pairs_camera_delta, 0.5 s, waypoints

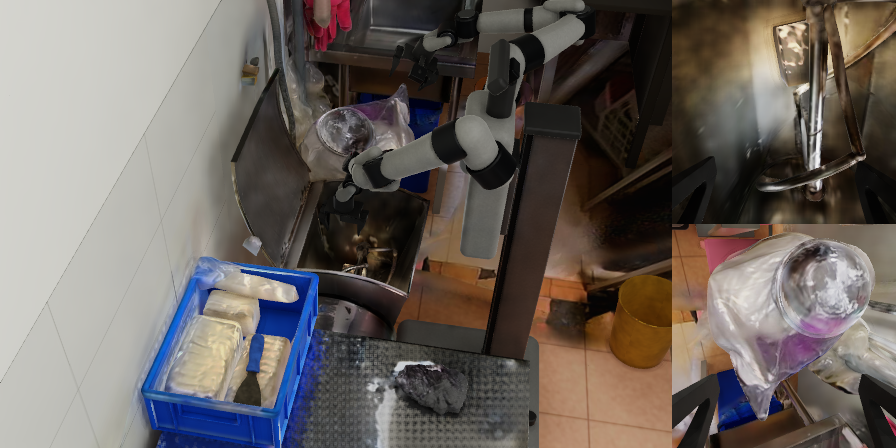R 198 -408 2373, -41 62 67, -89 -41 -17, 89. L 22 16 2440, 0 73 68, 96 18 -19, 89. Base. Camera 1627, 0 -73 -69

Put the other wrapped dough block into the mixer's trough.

R: position x=+0 y=+0 z=+0 rotation rx=-0.1 ry=+0.0 rz=+0.0 | L: position x=-5 y=-126 z=-142 rotation rx=+0.5 ry=-0.6 rz=-1.0 grip=+1 | base forward=+0 left=+0 turn_left=+0.0
